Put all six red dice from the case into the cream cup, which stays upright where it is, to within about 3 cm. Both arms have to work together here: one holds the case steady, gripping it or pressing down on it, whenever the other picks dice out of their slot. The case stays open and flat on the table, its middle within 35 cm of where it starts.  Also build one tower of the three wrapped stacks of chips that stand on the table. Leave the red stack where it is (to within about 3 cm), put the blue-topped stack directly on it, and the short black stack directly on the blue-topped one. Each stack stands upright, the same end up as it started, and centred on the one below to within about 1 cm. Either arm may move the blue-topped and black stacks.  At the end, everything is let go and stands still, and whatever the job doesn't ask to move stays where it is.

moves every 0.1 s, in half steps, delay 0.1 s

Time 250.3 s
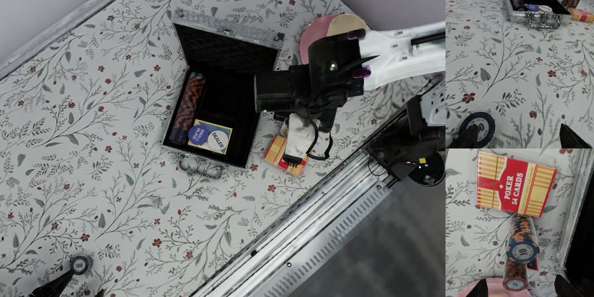C577 R536666308505599510403502525059 L429676222545545577589486456076

L427492507507490528500
L428492508506490527500
L428492508506488527500
L428492508504488525500
L435494509504488525500
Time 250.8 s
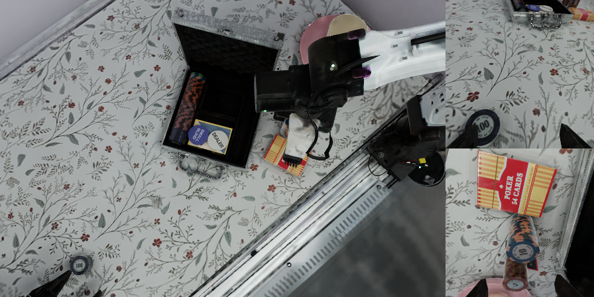C577 R536665308504599510403502525059 L427676222544545578589489456076

L452498508503492521500
L471500506502496515500
L480500504501498511500
L487502502500498508500
L494502500
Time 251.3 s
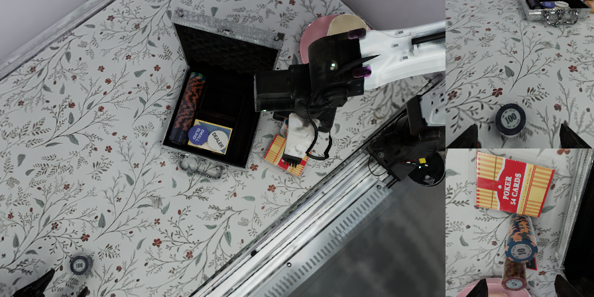C577 R535665308504599510403501525059 L420676223537547580591497460076

hold
L504502498
L507504498
L507504498
L507504498
L507504498
L507504498
L507504498
L505504497
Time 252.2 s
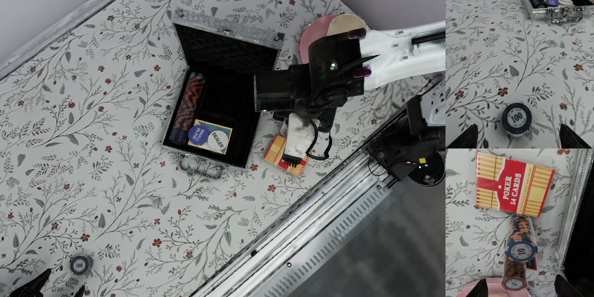C577 R535665308504599510403501525059 L419675223535548581592500460076

L504502498
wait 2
R500520503 L503516508
R499542504 L504528517
R499560504 L503540524
R502572504 L500544527
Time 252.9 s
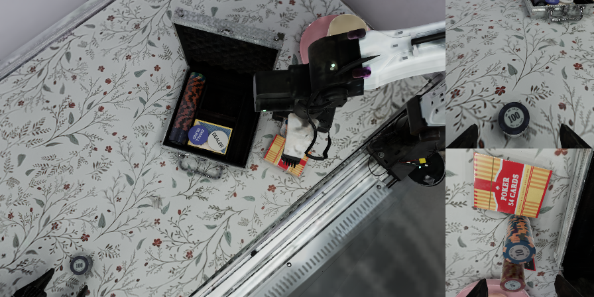C577 R535666308503599510403500525059 L420677224535548580592499461076

R503564503 L494536524
R499560501 L493530523
R500556503 L491524522
R503554503 L496522520
R506548502 L497518516
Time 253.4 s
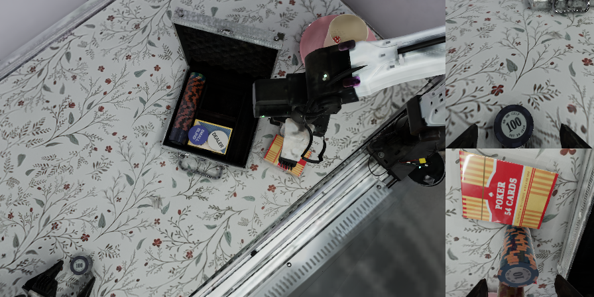C577 R534673308502600510403499525059 L421684227535549580592498460076

R507544501 L498516514
R509540502 L499516516
R511542502500500494500 L502518515
R511542502500500494500 L504518517
R513538503500500492500 L501512514
